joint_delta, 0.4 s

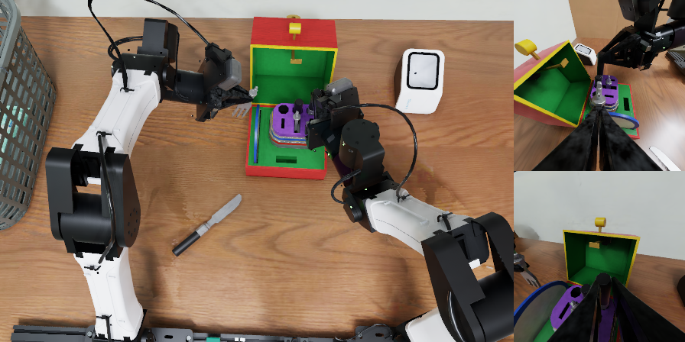R joints 23 97 41 45 4 2, 446 -85 170, 93 30 -21, 30 -95 -1, 16. L joints -4 123 98 -44 64 67, 446 52 175, 6 -91 -42, -100 -7 -1, 5. Camera 27 26 893, 35 1 -94, 0 -100 -1

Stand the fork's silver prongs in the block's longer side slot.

R503539493510500495484 L500500500500500500495
